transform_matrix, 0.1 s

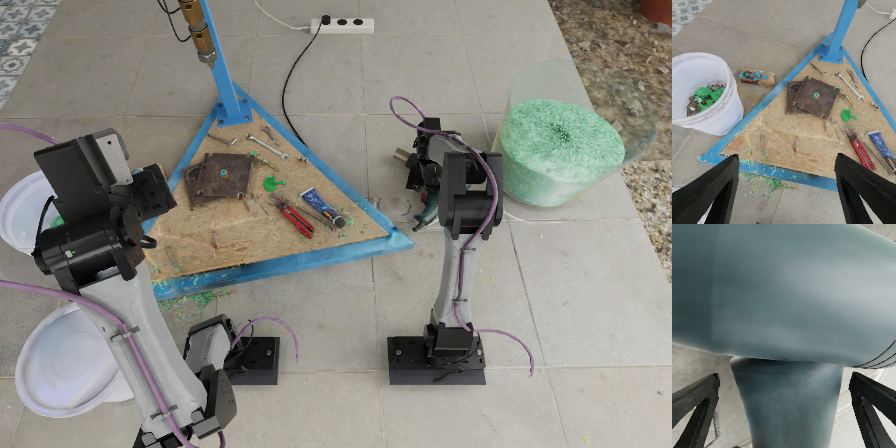R 440 -287 2, 10 -30 -95, -34 -91 25, 90. L 193 314 394, 69 30 -65, 40 -91 1, 66. Camera -138 -8 904, 46 0 -89, 0 -100 0
right matrix: 0.936 -0.337 0.097 0.440 -0.295 -0.907 -0.302 -0.287 0.190 0.254 -0.948 0.002; gripper: 0.090
left matrix: 0.596 0.404 0.694 0.193 0.269 -0.915 0.301 0.314 0.757 0.007 -0.654 0.394; gripper: 0.066

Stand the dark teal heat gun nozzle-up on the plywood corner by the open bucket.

right matrix: 0.940 -0.330 0.091 0.434 -0.290 -0.908 -0.303 -0.289 0.182 0.258 -0.949 -0.005
left matrix: 0.594 0.407 0.694 0.192 0.270 -0.913 0.304 0.315 0.758 0.007 -0.652 0.395
